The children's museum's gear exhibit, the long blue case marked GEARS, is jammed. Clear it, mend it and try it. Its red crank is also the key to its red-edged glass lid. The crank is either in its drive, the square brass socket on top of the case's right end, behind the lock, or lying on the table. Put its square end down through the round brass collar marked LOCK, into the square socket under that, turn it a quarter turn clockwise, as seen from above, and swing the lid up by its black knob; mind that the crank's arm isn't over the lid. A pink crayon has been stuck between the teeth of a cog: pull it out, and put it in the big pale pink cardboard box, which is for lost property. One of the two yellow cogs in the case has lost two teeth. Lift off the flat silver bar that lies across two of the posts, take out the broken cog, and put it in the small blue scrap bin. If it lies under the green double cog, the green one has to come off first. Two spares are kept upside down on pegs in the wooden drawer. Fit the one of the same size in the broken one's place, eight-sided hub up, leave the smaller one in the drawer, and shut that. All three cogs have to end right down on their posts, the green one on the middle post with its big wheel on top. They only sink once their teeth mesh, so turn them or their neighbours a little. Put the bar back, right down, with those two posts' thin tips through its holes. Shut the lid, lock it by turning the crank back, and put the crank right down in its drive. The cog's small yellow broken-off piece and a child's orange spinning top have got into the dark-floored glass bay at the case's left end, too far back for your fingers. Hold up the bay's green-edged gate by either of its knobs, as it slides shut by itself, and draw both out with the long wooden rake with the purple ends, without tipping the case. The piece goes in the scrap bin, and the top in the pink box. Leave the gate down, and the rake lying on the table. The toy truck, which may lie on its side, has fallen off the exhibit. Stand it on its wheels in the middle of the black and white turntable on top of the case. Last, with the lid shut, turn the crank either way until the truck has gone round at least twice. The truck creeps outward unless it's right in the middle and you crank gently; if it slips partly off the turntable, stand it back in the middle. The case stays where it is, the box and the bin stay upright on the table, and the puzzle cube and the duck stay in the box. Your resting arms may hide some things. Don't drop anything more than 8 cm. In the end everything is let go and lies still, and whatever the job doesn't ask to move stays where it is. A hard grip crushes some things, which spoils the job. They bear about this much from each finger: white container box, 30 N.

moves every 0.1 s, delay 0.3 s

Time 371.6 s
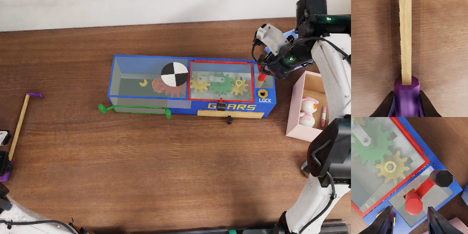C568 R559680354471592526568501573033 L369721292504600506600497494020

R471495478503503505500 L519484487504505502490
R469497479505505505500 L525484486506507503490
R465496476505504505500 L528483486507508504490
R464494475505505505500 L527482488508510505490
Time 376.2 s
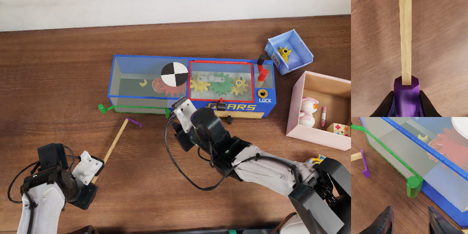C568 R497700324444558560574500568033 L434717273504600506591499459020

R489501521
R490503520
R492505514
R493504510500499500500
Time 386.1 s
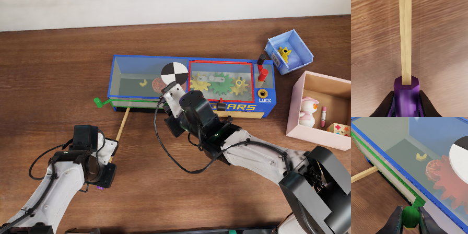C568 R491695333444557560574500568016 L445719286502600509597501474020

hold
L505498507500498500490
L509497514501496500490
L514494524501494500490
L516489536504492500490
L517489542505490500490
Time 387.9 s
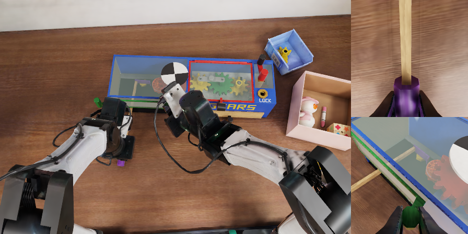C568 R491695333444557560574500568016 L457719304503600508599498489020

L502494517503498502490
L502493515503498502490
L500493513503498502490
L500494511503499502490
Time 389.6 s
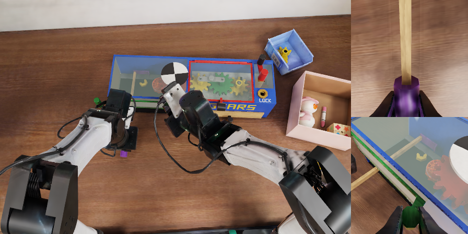C568 R491695333444557560574501568016 L458718310500599511600500493020

L498503489497502497490
L490502481500504497490
L486502472501506497490
L484501467501508497490
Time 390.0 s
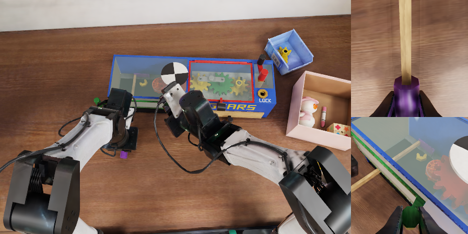C568 R491695333444557560574501568016 L458719309500600506600500493020

L486500469502509497490
L486502469502510497490
L486502470502510497490
L486503470502511497490
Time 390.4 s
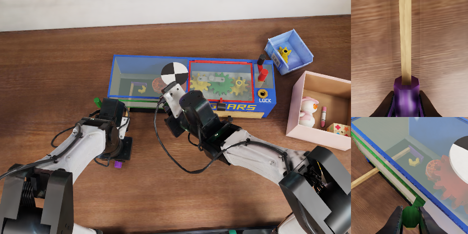C568 R491695333444557560574501568016 L453720300500600505599500489020

L486503467501511497490
L486504464499512497490
L485503466499512497490
L485504468500513497490
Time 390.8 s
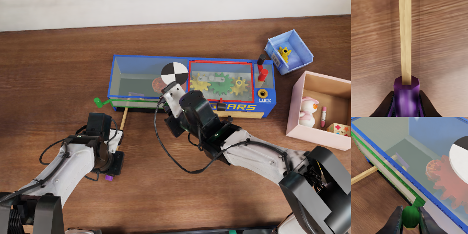C568 R491695333444557560574501568016 L448720291501600506598500482020

L485504470501514497490
L485504471501515497490
L487504473501515497490
L490504476501515497490
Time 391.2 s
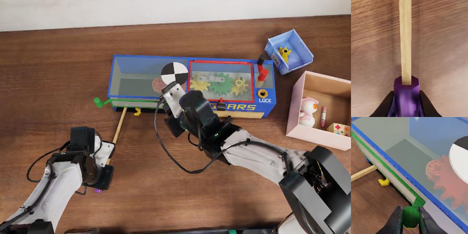C568 R491695333444557560574501568016 L442720283502600506597500476020

L493505479501514497490
L499505485500511496490
L500504488500510497490
L499503490500508497490
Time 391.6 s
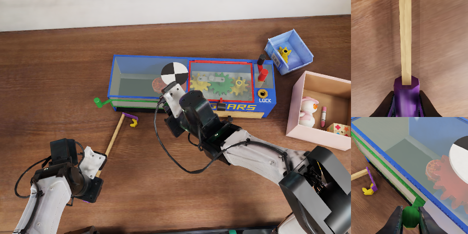C568 R491695333444557560574501568016 L435720276502600507594501467020

L498502490500507498490
L498502491501506498490
L497502492501506499490
L496502493501505499490
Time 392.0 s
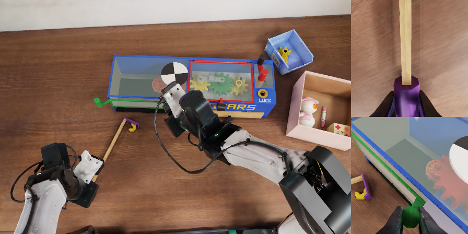C568 R491695333444557560574501568016 L432720274502600506592500461020

L498502493500505499490
L500502493500504499490
L502502494500504498490
L502502495501503499490
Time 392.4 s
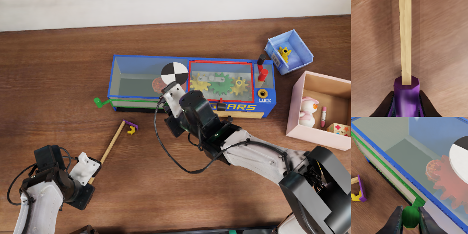C568 R491695333444557560574501568016 L430720273502600506591501458020

L502502496
L503502496
L503502496
L503503495
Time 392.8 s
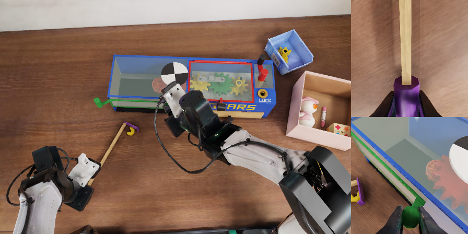C568 R491695333444557560574501568016 L430720272502600506590501457020

L503503496
L503502498
L503501500
L502500500
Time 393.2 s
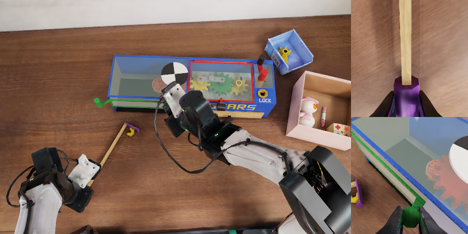C568 R491695333444557560574501568016 L430720272501600506590501456020

hold
hold
hold
hold
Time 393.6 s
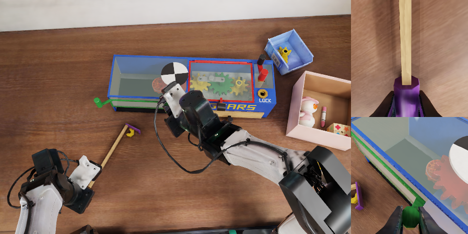C568 R491695333444557560574501568016 L431721271502600506589501455020

L502499502500499499490
L503498505501498499490
L504497507502498500490
L505496509502497500490
L506495510502497500490
L506494511503496500490
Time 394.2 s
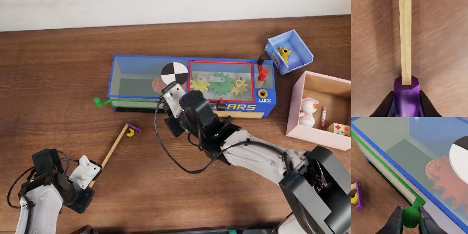C568 R491695333444557560574501568016 L431720271503600507590500456020

L503494510503497500490
L502493512503497500490
L503493513503497501490
L503491516504497501490
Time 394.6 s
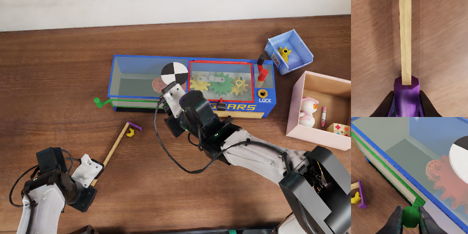C568 R491695333444557560574501568016 L433720272504600507590500457020

L502490517505496501490
L501489519506496501490
L501489521506497501490
L502488522507497501490
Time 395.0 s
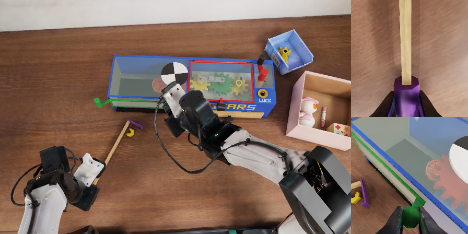C568 R491695333444557560574501568016 L434720273504600508591499459020

L501489522507497501490
L502492520504496502490
L502495519502496503490
L501497518501495504490
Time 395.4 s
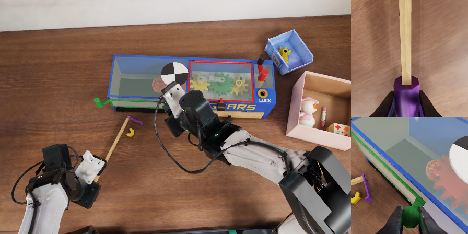C568 R491695333444557560574501568016 L435719275504599509592500461020

L499496516501495504490
L499494518502495504490
L500494520503495504490
L500494519503496503490
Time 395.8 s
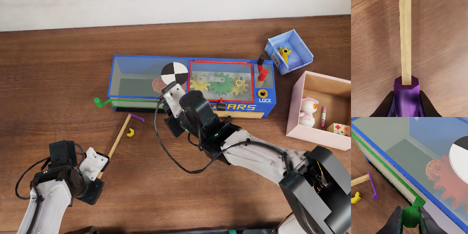C568 R491695333444557560574501568016 L438720277504599509593499462020

L500494518503496503490
L500494519503496503490
L501494520503496503490
L501494519503496503490
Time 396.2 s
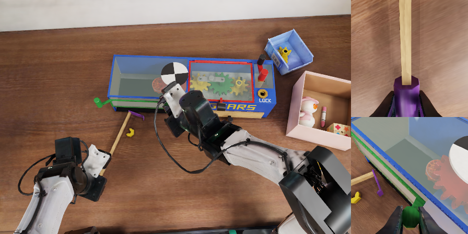C568 R491695333444557560574501568016 L439720279504600509594499465020

L501494519503496503490
L501494519503496504490
L502494520503496504490
L501494519503496503490
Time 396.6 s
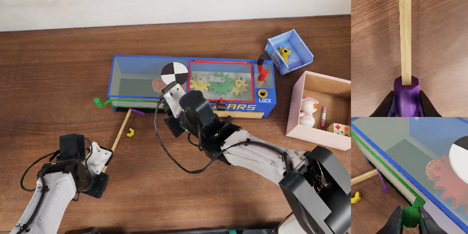C568 R491695333444557560574501568016 L440720281504600509594499467020

L501494519504496503490
L502495519504497503490
L503494520504497503490
L502494519503496503490
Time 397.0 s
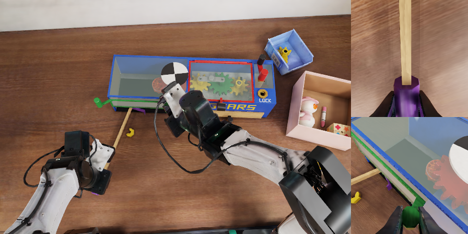C568 R491695333444557560574501568016 L442720282503600508595499469020

L502495515502496502490
L502496511502497502490
L503497508501497501490
L504498506
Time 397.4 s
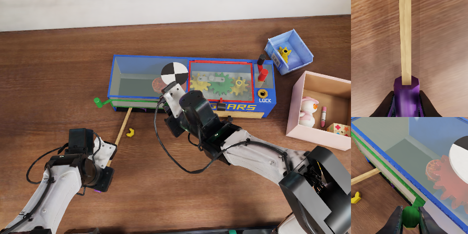C568 R491695333444557560574501568016 L444720284503600509596499471020

L503498507
L501498506
L500498506
L500498506
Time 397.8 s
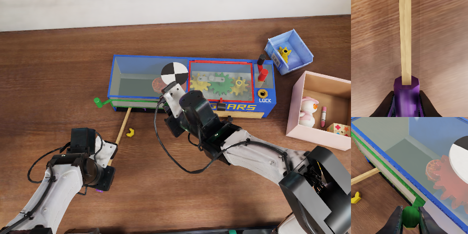C568 R491695333444557560574501568016 L445720284504600508596499473020

L500498507
L500498507
L499498506
L499497506
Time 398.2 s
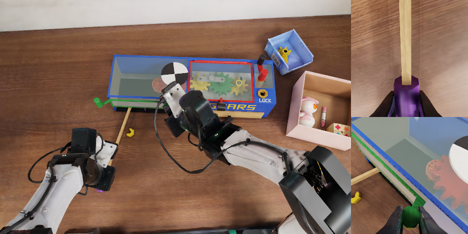C568 R491695333444557560574501568016 L445720284504600508596499473020

L498497507
L499498506
L499499503
hold
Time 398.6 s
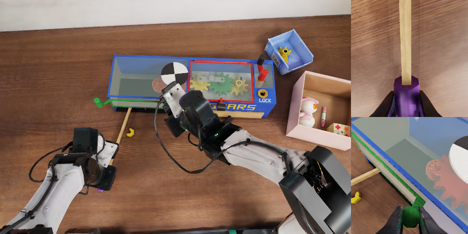C568 R491695333444557560574501568016 L445719285503600509597500474020

hold
hold
L505499508500498499490
L509499515500496499490
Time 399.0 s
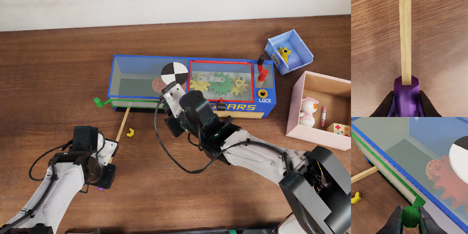C568 R491695333444557560574501568016 L445719286502600509597500474020

L514498524500494499490
L517498528500492500490
L518498528499490500490
L517499526498489500490
L515500522498489501490
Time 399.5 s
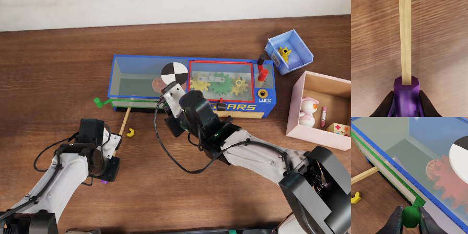C568 R491695333444557560574501568016 L448719292502600509597500476020

L513500518497490501490
L511501515497491501490
L510502515498492501490
L512503512498493501490
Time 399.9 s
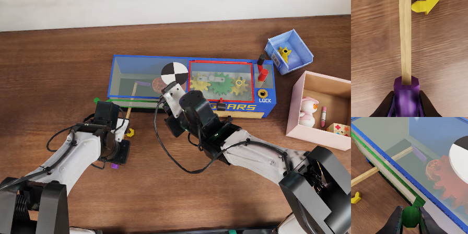C568 R491695333444557560574501568016 L455718303502600510599500484020

L513503509498494501490
L515503504499496500490
L516503500
L510503496
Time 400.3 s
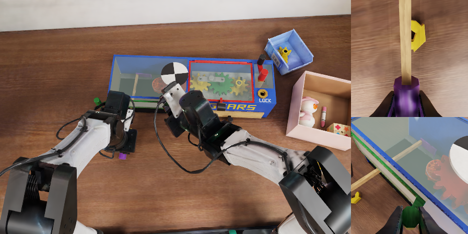C568 R491695333444557560574501568016 L459718309501600510599500490020

L510502498
L509502498499499501490
L511502498
L506503497
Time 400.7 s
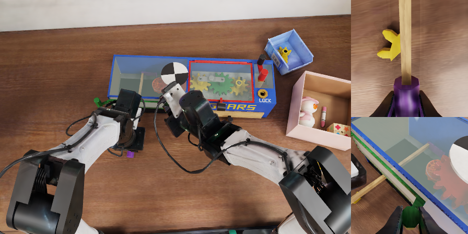C568 R491695333444557560574501568016 L464718310501600509600500491020

L504503497
L504503497
L506502498
L507502498
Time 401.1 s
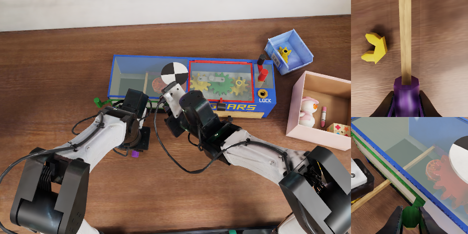C568 R491695333444557560574501568016 L467719310501600510600500491020

L506502498500500501490
L503503498
L500503498
L498503498
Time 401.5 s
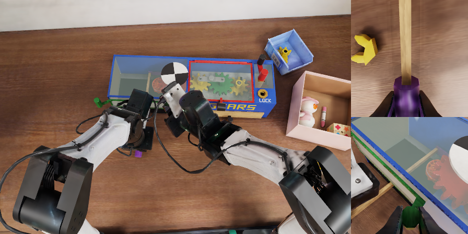C568 R491695333444557560574501568016 L470719310501600510600500491020

L498502498
L498503498
L498503498
L498503498
L499502498
L499502498
L499501498
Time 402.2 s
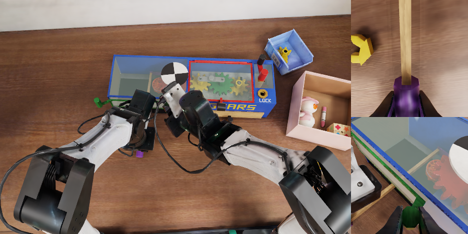C568 R491695333444557560574501568016 L470719310501599510600500491020

L499501498
L499501498
L500501498
L499501498
L499501498
L499501498
L499501498
L499501498
L499501498
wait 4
L495499492498501499490
L490499484496502497490
L488497481496504497490
L489493484498505497490
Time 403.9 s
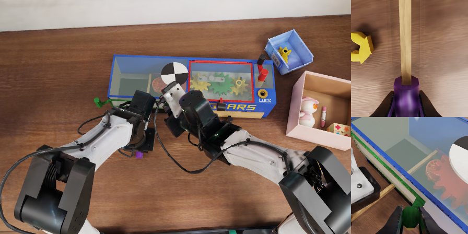C568 R491695333444557560574501568016 L470720309500600509600501491020

L489492485499506497490
L489493483500507497490
L488494482501508496490
L489495482503509496490
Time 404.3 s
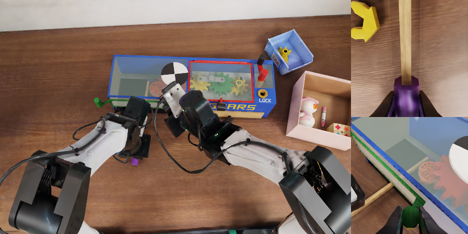C568 R491695333444557560574501568016 L467721304500600505599501488020

L489496480503509497490
L489496479503509497490
L488496476501509497490
L487496473499509497490
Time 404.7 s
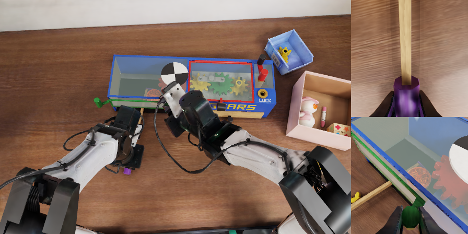C568 R491695333444557560574501568016 L462720296501600505598500482020

L489497473500509497490
L490497473500509497490
L492498473501508497490
L493498476501508497490
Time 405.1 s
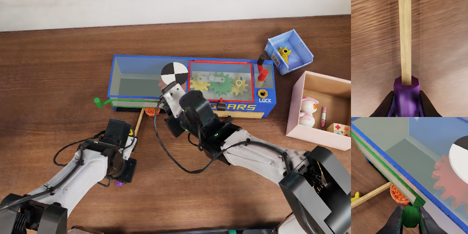C568 R491695333444557560574501568016 L457721286501600505597500474020

L496498483501506497490
L497498487501505497490
L498498488500505497490
L497499487500504497490
